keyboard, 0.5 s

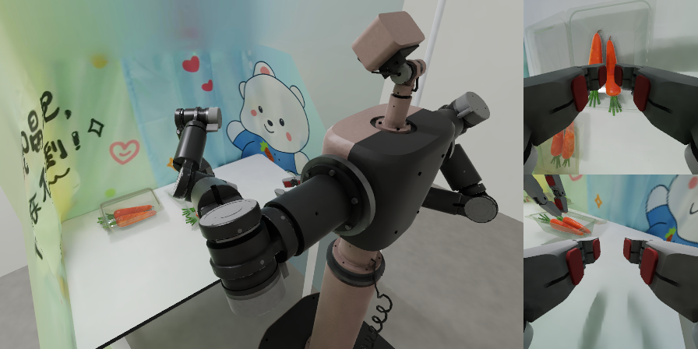R 80 695 916, -76 36 53, 52 -14 84, 51. L -207 719 860, 5 96 27, 61 19 -77, 22. Camera 795, 0 56 83, 100 0 0

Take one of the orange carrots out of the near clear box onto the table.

R> x1 L> z4
